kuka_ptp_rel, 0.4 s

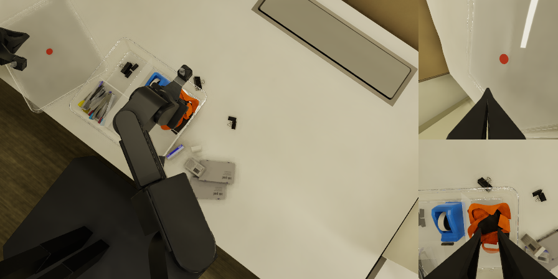R joints -55 12 77 -76 -61 -62 65, 524 -53 78, 31 -3 -95, -2 -100 3, 29. L joints 7 -53 -21 92 -26 -35 -17, 431 412 53, 70 1 -71, -71 0 -70, 0. Camera 432 -232 832, 10 7 -99, 60 -80 0

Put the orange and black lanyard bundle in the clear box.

R: PTP_REL {A1 -0.04, A2 -0.02, A3 0.06, A4 0.21, A5 -0.22, A6 0.05, A7 -0.05}
R: GRIP(30.1)
